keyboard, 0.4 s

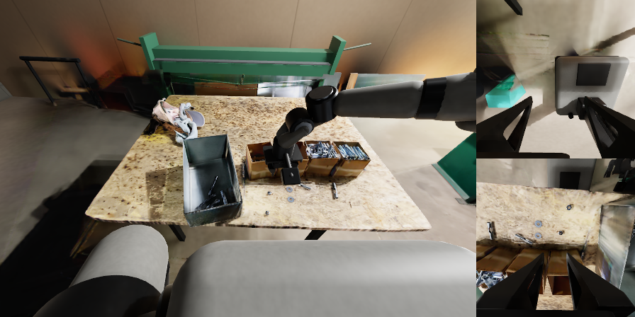R 132 417 346, 6 100 1, -100 6 -5, 37. L -174 905 103, 0 99 14, 100 0 1, 89. Base. Camera 564, 0 71 70, 100 0 0

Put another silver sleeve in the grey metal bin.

R> d98 f35 w8 e6 j1
